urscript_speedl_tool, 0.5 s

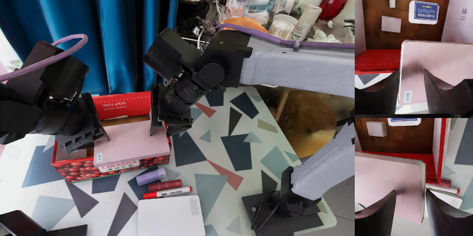R -5 394 275, -37 90 22, 92 34 19, 41. L -148 396 242, 12 85 52, 88 -33 33, 34. Camera 569, 8 78 63, 100 -10 0

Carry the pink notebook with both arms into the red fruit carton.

speedl(in_tool([0.111, -0.036, 0.134, 0.01, 0.02, -0.06]), a=5) # right
rq_move(140) # right
speedl(in_tool([0.111, -0.102, 0.092, 0.01, -0.05, -0.06]), a=5) # left
rq_move(159) # left
